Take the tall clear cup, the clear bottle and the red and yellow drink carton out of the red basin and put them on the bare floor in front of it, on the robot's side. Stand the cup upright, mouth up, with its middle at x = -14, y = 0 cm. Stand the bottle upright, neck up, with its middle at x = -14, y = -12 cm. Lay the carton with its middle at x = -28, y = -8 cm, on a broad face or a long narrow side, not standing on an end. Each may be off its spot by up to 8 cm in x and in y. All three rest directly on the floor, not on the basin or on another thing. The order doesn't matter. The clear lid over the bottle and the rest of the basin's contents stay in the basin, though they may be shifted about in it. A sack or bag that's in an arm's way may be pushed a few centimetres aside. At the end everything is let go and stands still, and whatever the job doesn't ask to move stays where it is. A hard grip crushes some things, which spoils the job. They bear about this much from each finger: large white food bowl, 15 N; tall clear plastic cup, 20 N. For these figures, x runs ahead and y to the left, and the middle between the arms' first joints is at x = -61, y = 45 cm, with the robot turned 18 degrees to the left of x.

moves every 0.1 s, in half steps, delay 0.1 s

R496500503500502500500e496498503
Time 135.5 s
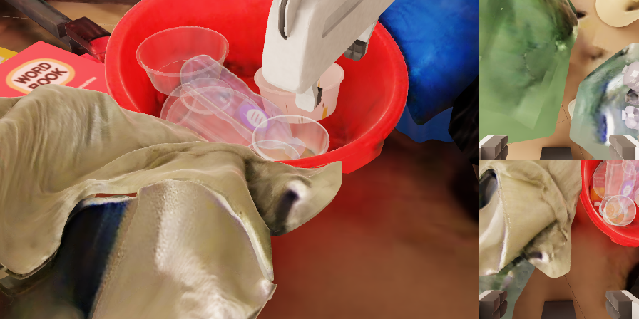C542 R521584373499600500555500584078e618498310 L400581180498600504551498586078e501499119

R486498513499508502500e484492510
R471494530496518503500e463482524
R451494551493530505500e437472539
R430500579490542506500e405462561
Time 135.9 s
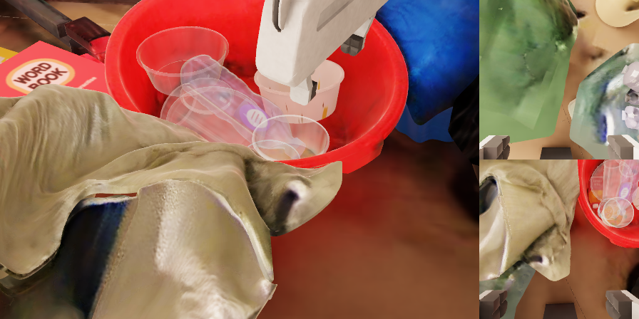C542 R519582375497600501560501580078e616497312 L400581180498600504551498586078e501499119

R414510606487552507500e373456585
R401524631484562505500e348458606
R394540653482570504500e330466624
R392558674483576502500e318482640
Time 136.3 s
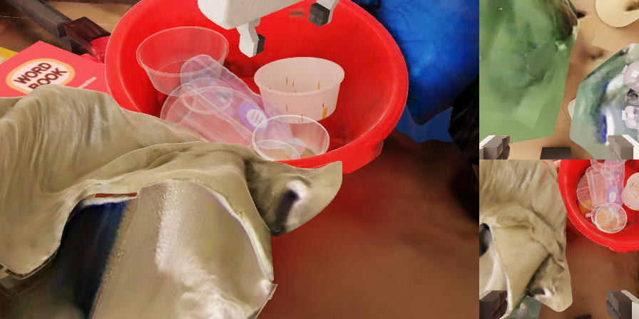C542 R508580390490599500579508560078e602493321 L400581180498600504551498586078e501499119

R395576691485580503500e312502651
R401596705487584503500e314524656
R413614712487586503500e320548662
R429628716490586502500e332570661
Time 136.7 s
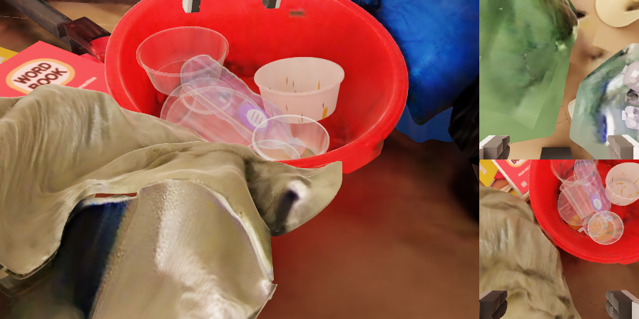C542 R495590418486599500597514522078e580494340 L400581180498600504551498586078e501499119

R445642712493584501500e345590656
R460650704496580500500e360606649
R474654691497576501500e379616638
R484652674499570502500e397622625
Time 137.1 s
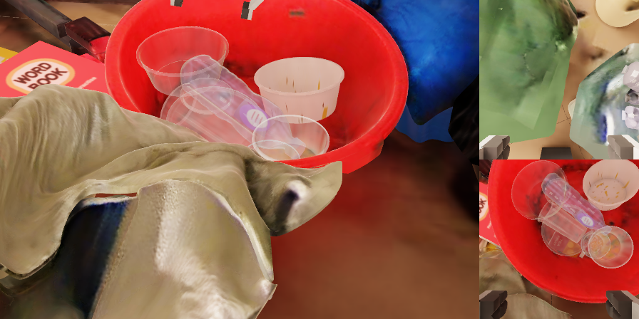C542 R490610447486599504597515480078e560505360 L400581180498600504551498586078e501499119

R495644655502564501500e415622609
R502632632502556501500e430616592
R505614608502546501500e446604574
R502590584502536501500e460586556
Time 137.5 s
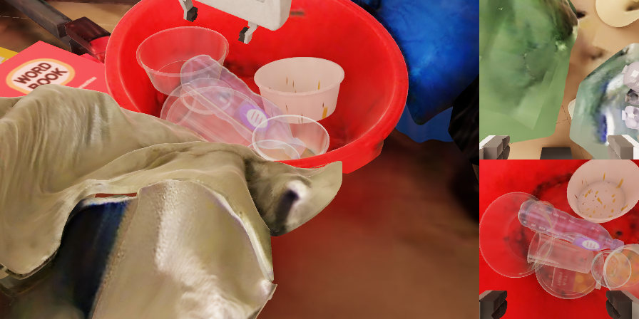C542 R492630467488599509587515453078e550519374 L400581180498600504551498586078e501499119

R498562560502524501500e473564540
R494536537501516503500e482540522
R493518521501510503500
R494510512501506503500
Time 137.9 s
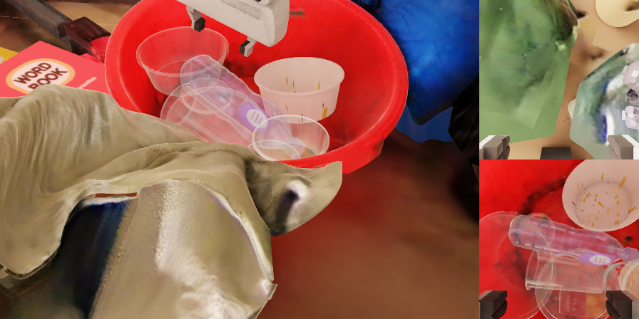C542 R493637473489599511582515445078e547527379 L400581180498600504551498586078e501499119

R495508509
R496510507
R497512505
R499512506
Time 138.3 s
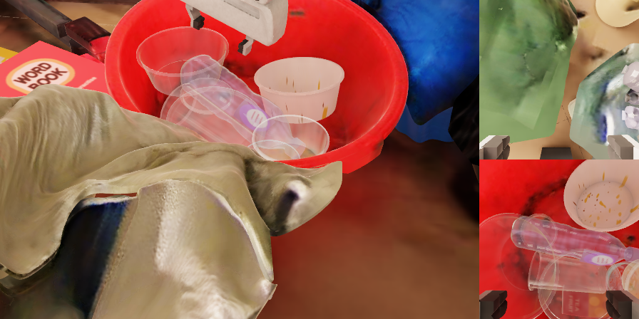C542 R492636474488599511582516444078e546527379 L400581180498600504551498586078e501499119

R499510506
R497508505
R496504503
hold
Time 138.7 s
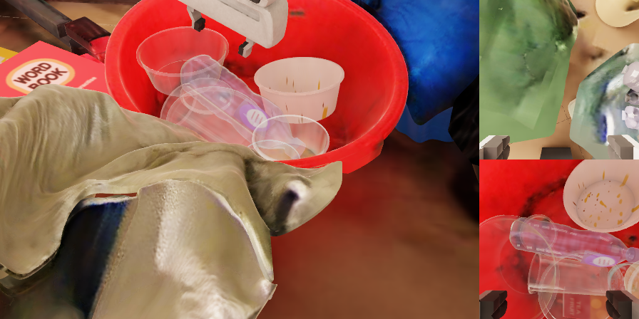C542 R492638475488599512581516444078e546528379 L400581180498600504551498586078e501499119

hold
hold
hold
hold
